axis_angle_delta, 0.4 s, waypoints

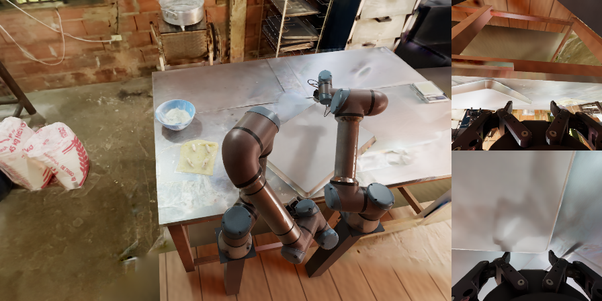R 823 -494 21, 23 -36 -91, 85 53 1, 88. L 116 28 85, 84 9 -53, -10 100 0, 88. Camera -418 432 1167, 63 -12 -76, -19 -98 0

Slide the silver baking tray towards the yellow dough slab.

right position: 0.6 3.1 -0.4; rotation: 0.04 0.23 0.97 2.2
left position: 0.0 0.0 0.0; rotation: -0.96 -0.29 0.00 0.1
